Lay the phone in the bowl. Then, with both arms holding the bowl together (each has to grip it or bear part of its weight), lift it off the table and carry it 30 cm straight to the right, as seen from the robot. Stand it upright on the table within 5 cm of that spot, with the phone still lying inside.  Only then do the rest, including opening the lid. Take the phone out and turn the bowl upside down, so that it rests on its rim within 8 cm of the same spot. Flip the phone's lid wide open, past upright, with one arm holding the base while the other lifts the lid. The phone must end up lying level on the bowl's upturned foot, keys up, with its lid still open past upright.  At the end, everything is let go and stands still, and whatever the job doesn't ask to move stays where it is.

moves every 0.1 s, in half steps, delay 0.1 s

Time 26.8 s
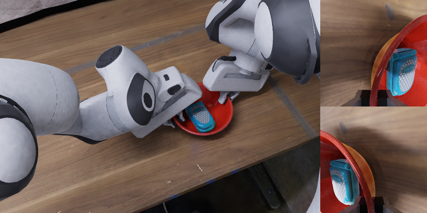C557 R543717391466584457579550536005e556585333 L513717374553584495579452537007e441604295

R508514506 L497518521
R508514506 L497518521
R508514506 L497518521
R508514506 L497518521
R508514506 L496518518
R507512503 L497518516
R507510503 L496518514
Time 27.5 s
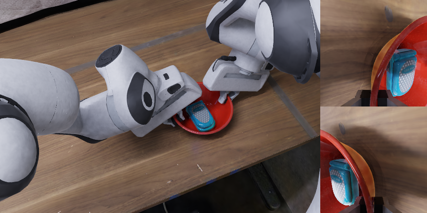C557 R543717391466583457579551536005e557585333 L513717375554584496579451537007e441605295

R508510501 L498516510
R506510501 L497516507
R506508501 L497512503
R506508501 L495506502501502498508
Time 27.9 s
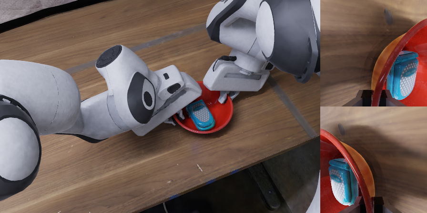C557 R543717391466583457578551536005e557585333 L513718377554584496579450536005e441607296

R506508501 L492500499
R507508499 L492498499
R507508499 L490498498
R507506499 L492498499
R507506499 L492498499
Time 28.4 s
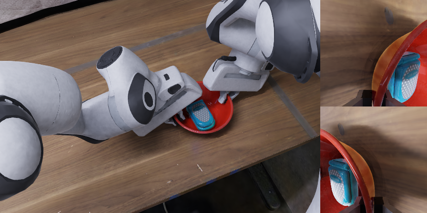C557 R543718391466583457578551536005e557585334 L514719377555584496579450536005e441608296

R507506499 L492498499
R507506499 L492498499
R507506499 L492498499
R507506499 L492498499
R507506499499500497531 L492498499498500499532
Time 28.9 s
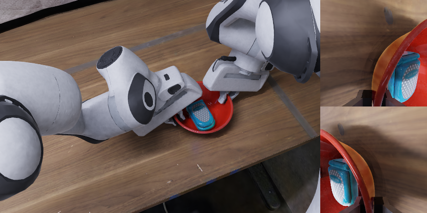C557 R543718391466583457578551536005e557586334 L514719377555584496579450535005e441608296

R507506499499500497531 L492498499498500499532
R505502498498500499520 L496494498498500499521
R501490498 L510484498
R497482501 L516478498
